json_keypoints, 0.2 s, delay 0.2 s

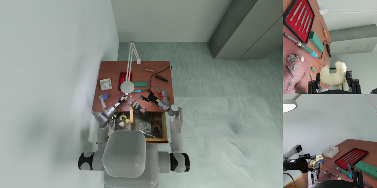R 481 -67 181, 54 84 4, 81 -51 -29, 70. L 464 99 129, 78 -59 -20, 8 -23 97, 63. Camera 25 -49 1140, 43 1 -90, 1 -100 -1
{"right": {"points": [416.1, -167.5, 176.6, 444.9, -43.9, 194.2, 517.8, -89.9, 168.2]}, "left": {"points": [371.1, 170.5, 154.1, 467.7, 89.5, 169.9, 461.2, 108.9, 89.0]}}

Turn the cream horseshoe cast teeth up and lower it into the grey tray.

{"right": {"points": [414.7, -110.7, 128.2, 418.5, 8.7, 174.5, 498.6, -14.7, 140.7]}, "left": {"points": [383.1, 156.8, 162.1, 474.0, 78.6, 184.0, 468.5, 72.3, 141.6]}}
